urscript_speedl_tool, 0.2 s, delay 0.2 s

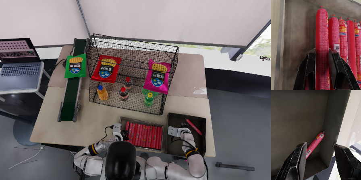R 299 1006 241, 18 82 54, 7 -56 83, 36. L -50 1094 233, 43 70 57, 89 -43 -14, 15. Camera 1113, 1 90 44, 100 -1 0

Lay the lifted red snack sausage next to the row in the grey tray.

speedl(in_tool([-0.097, 0.007, 0.046, 0.26, -0.27, 0.59]), a=5) # right
rq_move(142) # right
speedl(in_tool([-0.004, 0.001, -0.001, -0.01, 0.00, -0.01]), a=5) # left
rq_move(229) # left
